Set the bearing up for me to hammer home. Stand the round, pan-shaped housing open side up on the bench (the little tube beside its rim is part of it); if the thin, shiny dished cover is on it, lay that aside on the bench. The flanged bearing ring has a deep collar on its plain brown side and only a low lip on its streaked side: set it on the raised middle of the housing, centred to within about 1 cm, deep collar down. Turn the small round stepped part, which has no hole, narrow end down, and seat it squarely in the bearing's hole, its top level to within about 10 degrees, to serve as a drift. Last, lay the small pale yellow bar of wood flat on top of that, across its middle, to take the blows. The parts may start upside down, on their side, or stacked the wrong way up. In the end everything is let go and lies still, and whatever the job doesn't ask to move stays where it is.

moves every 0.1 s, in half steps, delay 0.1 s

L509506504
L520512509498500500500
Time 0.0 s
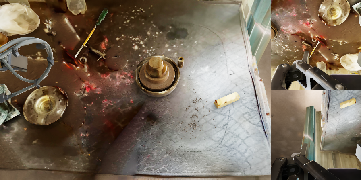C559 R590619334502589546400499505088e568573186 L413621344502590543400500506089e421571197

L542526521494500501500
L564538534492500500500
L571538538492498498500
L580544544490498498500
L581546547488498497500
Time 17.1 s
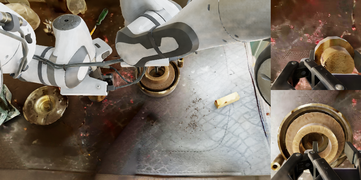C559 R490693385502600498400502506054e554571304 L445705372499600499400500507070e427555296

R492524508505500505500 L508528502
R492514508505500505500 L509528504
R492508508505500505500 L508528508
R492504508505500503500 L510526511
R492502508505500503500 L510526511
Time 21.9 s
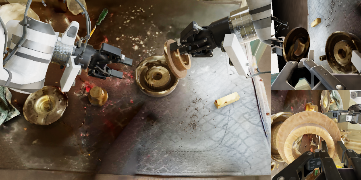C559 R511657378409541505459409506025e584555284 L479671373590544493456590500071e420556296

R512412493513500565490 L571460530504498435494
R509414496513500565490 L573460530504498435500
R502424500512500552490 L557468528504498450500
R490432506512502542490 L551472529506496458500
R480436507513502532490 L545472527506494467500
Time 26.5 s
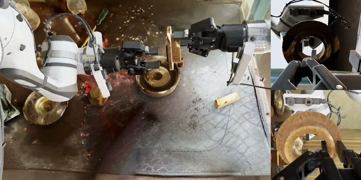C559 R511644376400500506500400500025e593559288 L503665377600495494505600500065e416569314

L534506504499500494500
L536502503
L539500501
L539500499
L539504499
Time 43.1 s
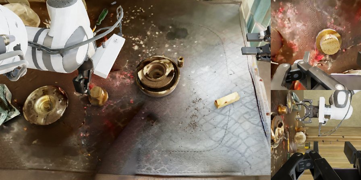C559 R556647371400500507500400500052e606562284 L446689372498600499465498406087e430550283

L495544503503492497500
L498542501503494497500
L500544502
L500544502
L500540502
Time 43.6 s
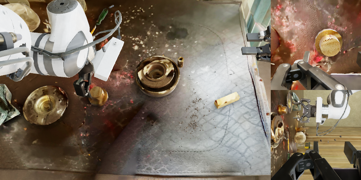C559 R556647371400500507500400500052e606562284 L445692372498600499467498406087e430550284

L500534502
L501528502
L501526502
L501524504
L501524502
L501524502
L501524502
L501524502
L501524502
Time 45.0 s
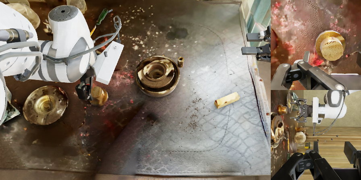C559 R556647371400500507500400500052e606562284 L445696372499600500470499405087e432552288

hold
hold
hold
hold
hold
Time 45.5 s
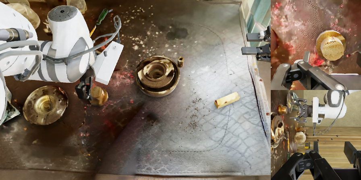C559 R556647371400500507500400500052e606562284 L445696372500600500469500405087e432552288

hold
L500502498
L499504498498502500500
L497514495
L496524493499504498500
L496534493
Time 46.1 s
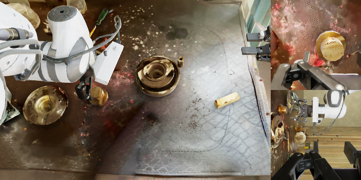C559 R556647371400500507500400500052e606562284 L445697372500600500467500405087e432552288

L498540493
L497544495
L499544496
L500544498
L500544498
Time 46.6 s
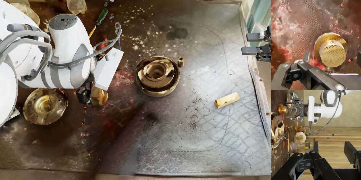C559 R556647371400500507500400500052e606562284 L445704371501600499466500406087e433554293

L500542500
L500540500
L500532502
L499524504
L501516504
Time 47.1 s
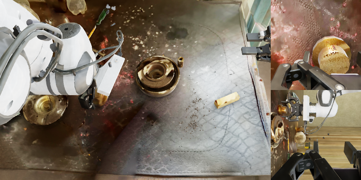C559 R556647371400500507500400500052e606562284 L445710370501600499466500406087e435557297

L501510506
L502506507
L502504507
L502502507500500500460
L502502507500500500460
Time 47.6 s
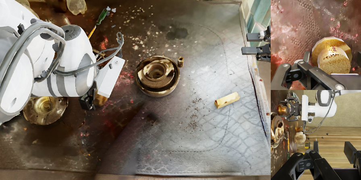C559 R556647371400500507500400500052e606562284 L445711370501600499466500406084e435557298

L501502506500500500460
L501504504500500502460
L499506498498500501460
L499506498498500501460
L499506498498500501460
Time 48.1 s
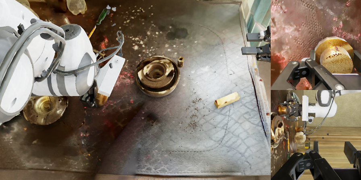C559 R556647371400500507500400500052e606562284 L445711371501600500466501406069e435557298

L499506498
L499506498
L499506498
L499506498
R487504501 L499494498
R474510504 L499482498
R449520508500500500513 L499458498
R426532515500500500513 L499432498
R417538519500502500510 L499414498
R408542523502502500511 L498392500
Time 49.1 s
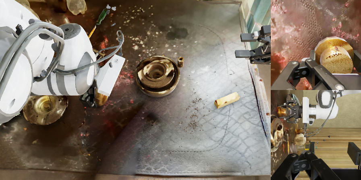C559 R548649370400500505500400501066e605562285 L445708371502600500466500406069e434556296

R406544522502502500510 L496380499
R404544524502504500509 L497376497
R429536520 L497400495
R429536520502504499509 L510406494499496494490
R425536521502504499509 L520412495498496485490
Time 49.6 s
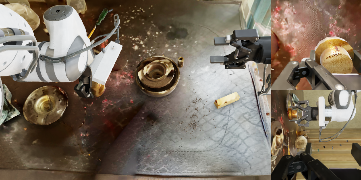C559 R533654372400499505501400502077e602564290 L446694372503600500465501406069e430551286

R416538523502504499507 L531410493496496476490
R404536522 L542414496496498468490
R398534520 L551420500495500460490
R415528518 L545434501496502464490
R434522517 L549440504495502460490
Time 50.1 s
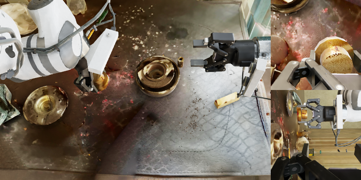C559 R519658374400500505501400502085e600566294 L452685372519598499468505405069e428549280

R451518517 L556444506495502453490
R469514517 L566440508494502447490
R481512518 L569440511495502445490
R488512516 L573440514495502443490
R490512516 L574442516496504441490
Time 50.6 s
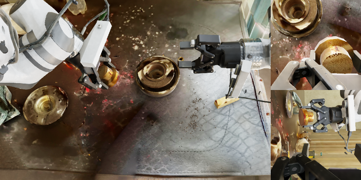C559 R512659374400500505501400502085e598567296 L463679371546589497471512405069e427549280

R490512516 L574444516496504441490
R490512516 L574446518496504441490
R490512516 L574446518496504441490
R491510512 L576444519496504441490
R493506511 L575442521494504439490
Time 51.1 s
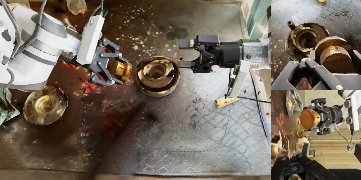C559 R511660375400500506500400501085e598567297 L475674372574567495476519405069e427551286

R498504508 L575440521494504439490
R503502505 L573440520494504439490
R505502505 L574440518497504437490
R505502503 L576440517497504437490
R505502503 L577440515497504437490
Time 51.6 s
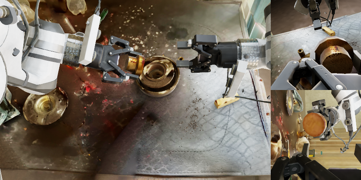C559 R510660376400500506500400501085e598568298 L489668374594535495485524404069e428556296

R503502503 L557448512497506454490
R503502503 L551452510498506458490
R503502503 L547450510497506462490
R503502503 L545448509497506462490
R503502503 L542450506498506467490
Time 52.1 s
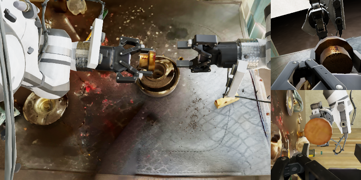C559 R510660376400500506500400501085e598568298 L498665375599515494491525404069e429561304

R503502503 L530454505498506475490
L526458504499506479490
L524458502500506482490
L525458500500506484490
L527458498500506484490
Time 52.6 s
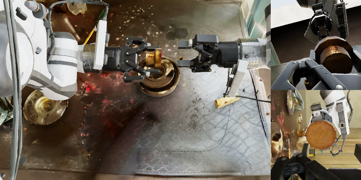C559 R511661376400500507500400501085e597568298 L503665376600506495493526404069e430564308

L521460497499506485490
L519460498499506485490
L519462498499506487490
L515462498499506487490
L513460497499506487490
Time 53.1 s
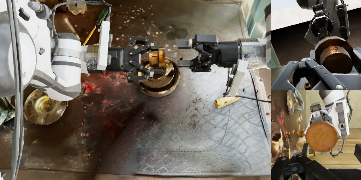C559 R511661376400500507500400501085e597568298 L505665375600505495494526404069e430565309

L511460497499506487490
L509460498499506489490
L509460498499506489490
L509460498499506489490
L509460498499506489490
L509460498499506489490
L509466498499506489490
L504476499498504493490
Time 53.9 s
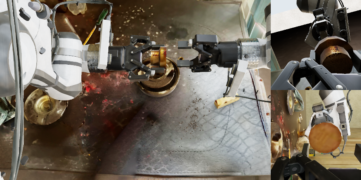C559 R511661376400500507500400501085e597568298 L506662375600502493493527404069e431565309

L502486499
L500494498
L499496498
L499496498
L499496498
L499496498
L499496498
L499496498
hold
